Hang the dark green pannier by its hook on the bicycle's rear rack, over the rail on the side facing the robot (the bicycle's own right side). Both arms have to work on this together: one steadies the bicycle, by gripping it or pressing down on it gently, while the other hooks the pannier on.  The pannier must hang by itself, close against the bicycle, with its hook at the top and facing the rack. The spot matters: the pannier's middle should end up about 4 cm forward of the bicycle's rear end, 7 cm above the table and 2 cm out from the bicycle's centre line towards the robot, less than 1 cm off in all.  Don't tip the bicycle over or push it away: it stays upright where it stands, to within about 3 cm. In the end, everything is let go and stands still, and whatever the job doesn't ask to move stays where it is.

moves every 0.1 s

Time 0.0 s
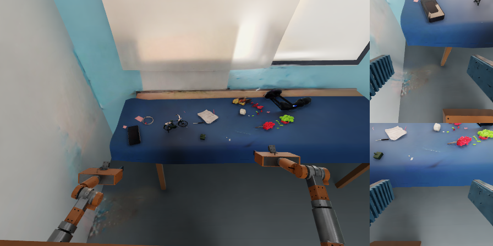C545 R600688383502567574600499498088e603651251 L405703369500569572600503498088e399654237 E500545

B505501498
R500502498 L498501500 B509502499
R501502498 L498501500 B514503500
R501501499 B517504500
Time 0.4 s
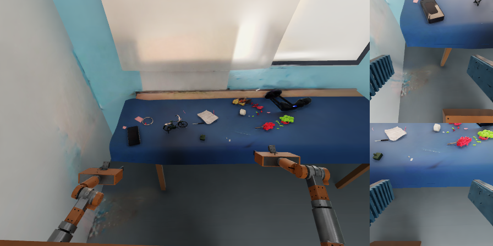C545 R600688383502567574600499498088e603651251 L405703369500569573600503498088e399654237 E500545

B518505500
B519505500
B519505500
B519505500
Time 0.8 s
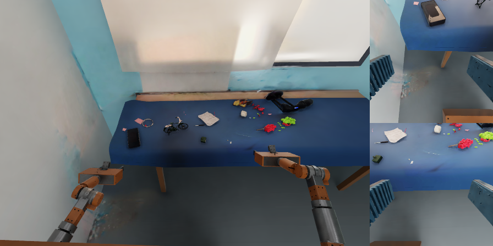C545 R600688383502567574600499498088e603651251 L405703369500569573600503498088e399654237 E500545

B519505500
B518505500
B518505500
B518505500
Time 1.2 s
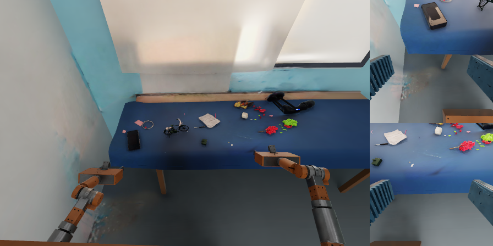C545 R600688383502567574600499498088e603651251 L405703369500569573600503498088e399654237 E500545

B518505500
B518505500
B519505500
B519505500
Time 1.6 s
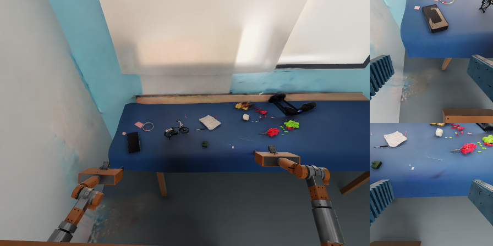C545 R600688383502567574600499498088e603651251 L405703369500569573600503498088e399654237 E500545

B519505500
B519505500
B518505500
B518505500
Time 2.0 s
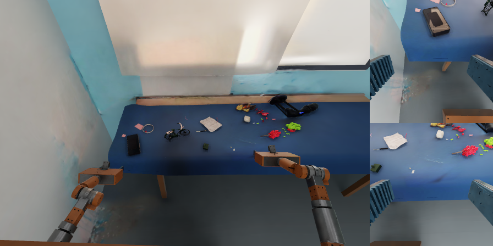C545 R600688383502567574600499498088e603651251 L405703369500569573600503498088e399654237 E500545

B518505500
B518505500
B518505500
B518505500
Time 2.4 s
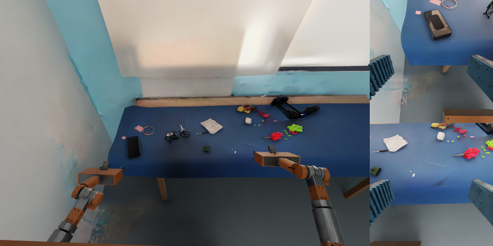C545 R600688383502567574600499498088e603651251 L405703369500569573600503498088e399654237 E500545

B519505500
B519505500
B519504500
B518505500
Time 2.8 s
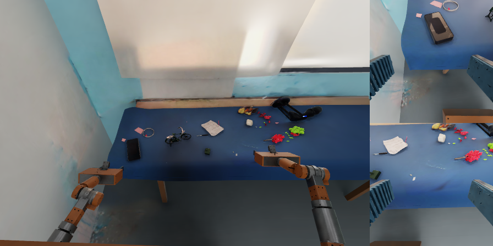C545 R600688383502567574600499498088e603651251 L405703369500569573600503498088e399654237 E500545

B518505500
B518505500
B518505500
B519505500
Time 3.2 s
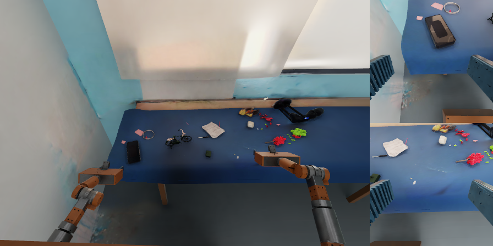C545 R600688383502567574600499498088e603651251 L405703369500569573600503498088e399654237 E500545

B519505500
B519505500
B519505500
B518505500
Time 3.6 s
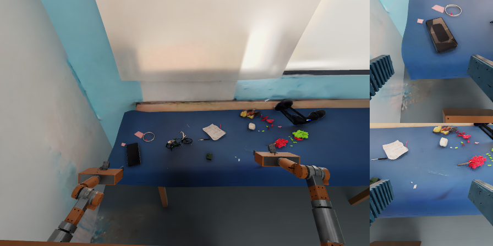C545 R600688383502567574600499498088e603651251 L405703369500569573600503498088e399654237 E500545

B518505500
B518505500
B518504500
B518504500
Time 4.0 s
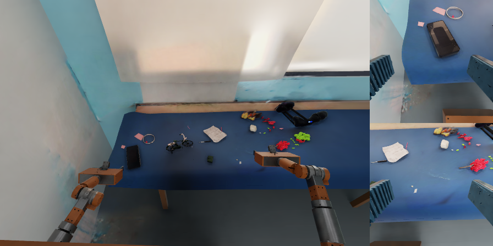C545 R600688383502567574600499498088e603651251 L405703369500569573600503498088e399654237 E500545

B518505500
B518505500
B519505500
B519505500
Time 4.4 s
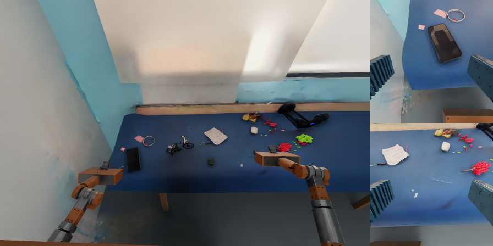C545 R600688383502567574600499498088e603651251 L405703369500569573600503498088e399654237 E500545

B519505500
B518505500
B518505500
B518505500
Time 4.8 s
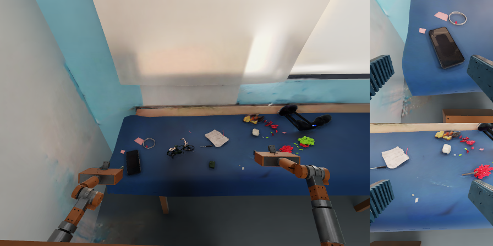C545 R600688383502567574600499498088e603651251 L405703369500569573600503498088e399654237 E500545

B518505500
B519505500
B519505500
B519505500
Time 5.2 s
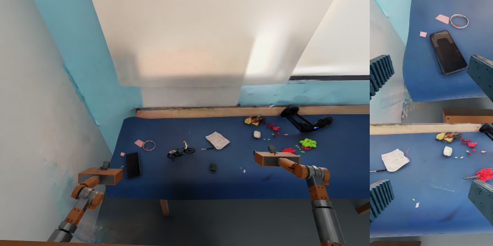C545 R600688383502567574600499498088e603651251 L405703369500569573600503498088e399654237 E500545

B518505500
B518505500
B518505500
B518505500
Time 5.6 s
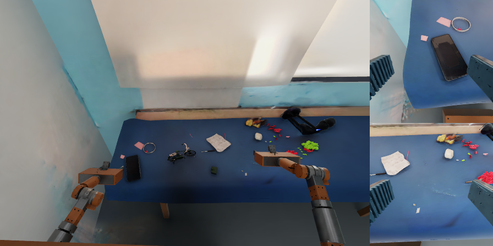C545 R600688383502567574600499498088e603651251 L405703369500569573600503498088e399654237 E500545

B519505500
B519505500
B519505500
B518505500
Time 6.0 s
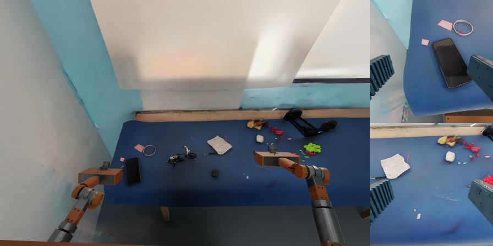C545 R600688383502567574600499498088e603651251 L405703369500569573600503498088e399654237 E500545

B518505500
B518505500
B518504500
B519505500
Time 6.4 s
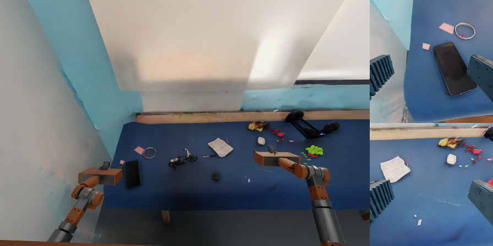C545 R600688383502567574600499498088e603651251 L405703369500569573600503498088e399654237 E500545

B519505500
B519505500
B518505500
B518505500
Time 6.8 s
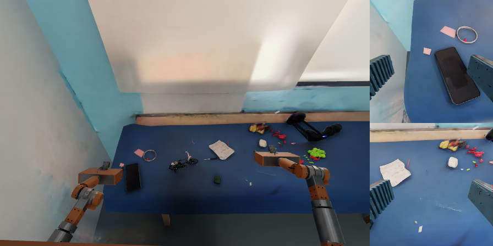C545 R600688383502567574600499498088e603651251 L405703369500569573600503498088e399654237 E500545

B518505500
B518505500
B518505500
B518505500
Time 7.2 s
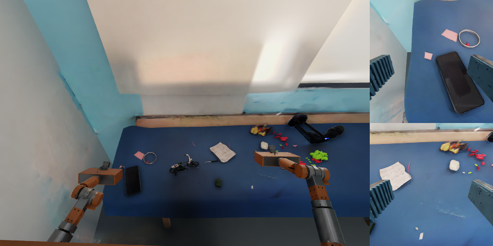C545 R600688383502567574600499498088e603651251 L405703369500569573600503498088e399654237 E500545

B518505499
B519505500
B519505500
B519505500
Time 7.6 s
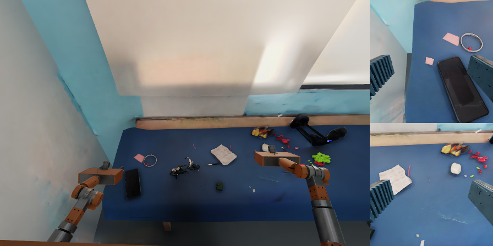C545 R600688383502567574600499498088e603651251 L405703369500569573600503498088e399654237 E500545

B519505500
B518505500
B518505500
B518504500
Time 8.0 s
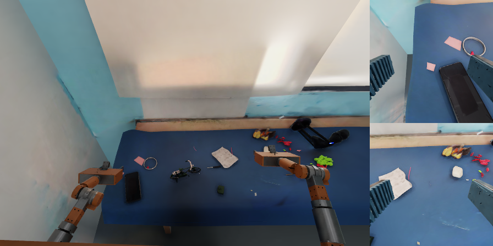C545 R600688383502567574600499498088e603651251 L405703369500569573600503498088e399654237 E500545

B518504500
B519505500
B519505500
B519505500
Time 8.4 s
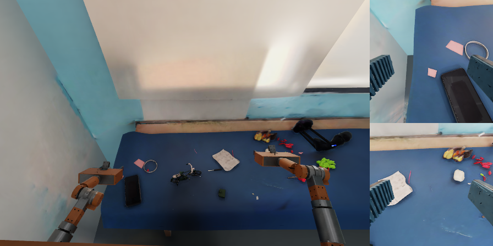C545 R600688383502567574600499498088e603651251 L405703369500569573600503498088e399654237 E500545

B518505500
B518505500
B518505500
B518505500
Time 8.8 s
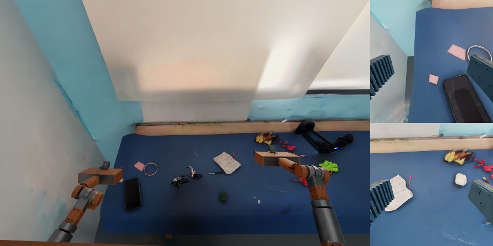C545 R600688383502567574600499498088e603651251 L405703369500569573600503498088e399654237 E500545

B518505500
B518505500
B519505500
B519505500
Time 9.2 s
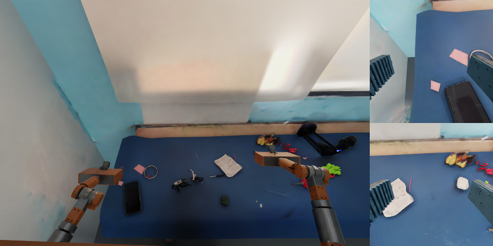C545 R600688383502567574600499498088e603651251 L405703369500569573600503498088e399654237 E500545

B519505500
B518505500
B518505500
B518505500
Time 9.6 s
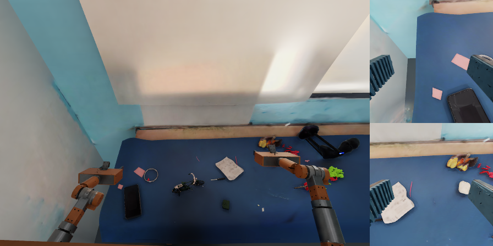C545 R600688383502567574600499498088e603651251 L405703369500569573600503498088e399654237 E500545

B518505500
B519505500
B519505500
B519505500
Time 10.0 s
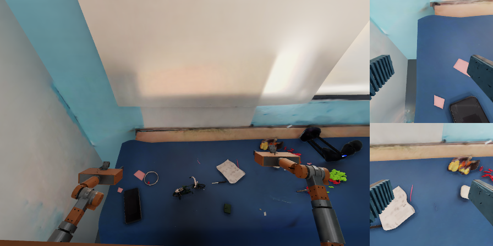C545 R600688383502567574600499498088e603651251 L405703369500569573600503498088e399654237 E500545

B518505500
B518505500
B518505500
B518504500
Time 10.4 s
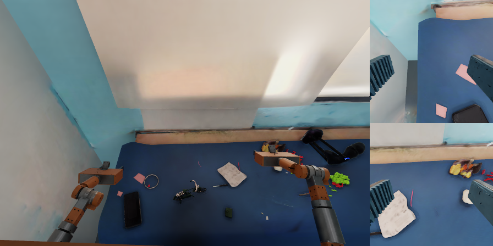C545 R600688383502567574600499498088e603651251 L405703369500569573600503498088e399654237 E500545

B519504500
B514503500
B509503500
hold
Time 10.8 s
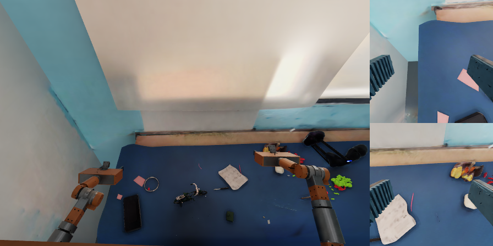C545 R600688383502567574600499498088e603651251 L405703369500569573600503498088e399654237 E500545

hold
hold
hold
R493505489494494499500 L512502493501506499500
R485510477487488497500 L523505486503513498500
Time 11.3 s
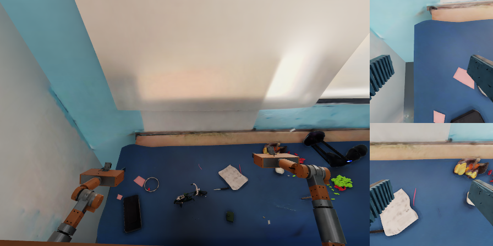C545 R597690379498573569600499505088e605651252 L409704367506568573600501491088e395653235 E500545

R481512469483482495488 L531509478504519497491
R477513464480478495488 L538511473504522496491
R476516459478477493488 L541512470504524497489
R473516457477476491492 L543512469505525497492
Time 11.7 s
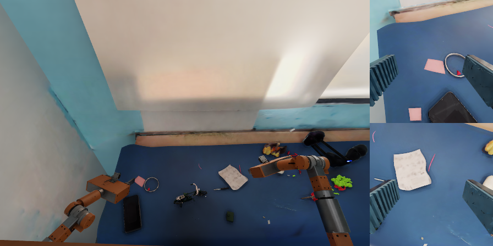C545 R586697362487591539593497538074e610648258 L427707356535561572591496459075e376648231 E500545

R473517457478476488495 L543512469505525496490
R472516457479475486500 L543514468505525496492
R471516458481475484500 L544513468505525497490
R471517456482474482500 L542512470505526497493
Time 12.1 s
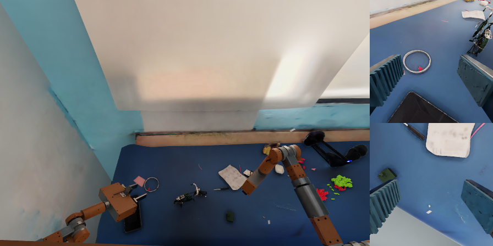C545 R574705342501600504571497571071e605646269 L447712341564551557569495427063e358640243 E500545

R471516458484475481500 L542511472505525497490
R471517456485474479500 L541511473506525497492
R471518462488476480500 L541511480505521497491
R471519468491479483500 L539513485504517498494
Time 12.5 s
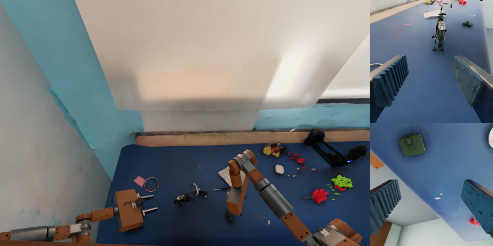C545 R562713324532594488540498592071e591645275 L464717330582544536540499408052e355634266 E500545

R476520479494485488500 L535512496503511498500
R479521488496491491500 L534514500501507499500
R483518497498495496500 L526511504501503500500
R489515503 L520507507
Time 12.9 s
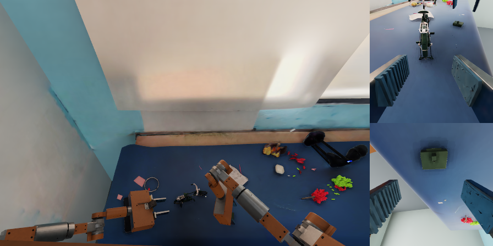C545 R554721320543589488528500596071e579644276 L477722330586543529532500405050e366639271 E500545

R495508502 L511504503
L503501502e505504497
Le502503496
hold
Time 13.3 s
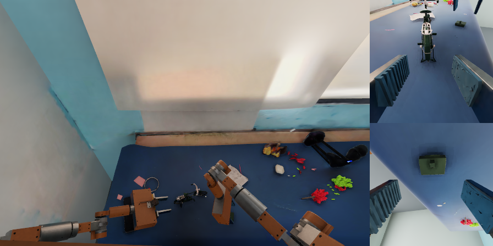C545 R554723321543589488528500596071e577643276 L478722331586542529532501405050e369640270 E500545

hold
hold
hold
hold
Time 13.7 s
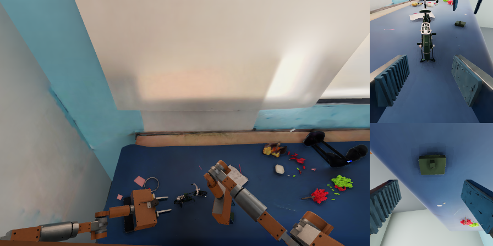C545 R554723321543589488528500596071e577643276 L479722331586542529532500405050e370640270 E500545

R500507501500499500500 L504509502500499498491
R500514501499497500500 L508516504501498496491
R500517500499497499493 L513520506501497496482
R501520501500497499493 L516521508501496495485e545519490
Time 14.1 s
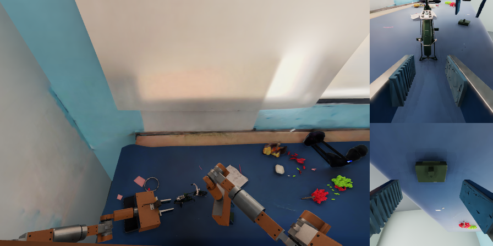C545 R554729321544589489525500597067e576643277 L482729333587537532535500406033e379644269 E500545

R501518500 L517516508501497496492e543516492
R502515499 L516512507500497498500
R501511499 L514506506
R501508500 L512503505
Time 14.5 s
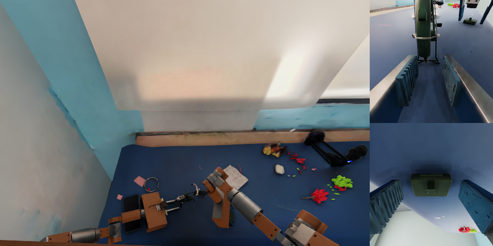C545 R555735321544589489524500597066e574643277 L488734335587535534537500407028e392648268 E500545

R501504500 L506501503
L502499501e505502496
Le503502496
hold
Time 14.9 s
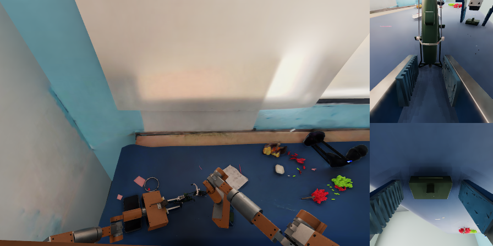C545 R555735321544589489524500597066e573643277 L489734336587535535537500407028e394649268 E500545

hold
hold
hold
hold
R500500500500499500495
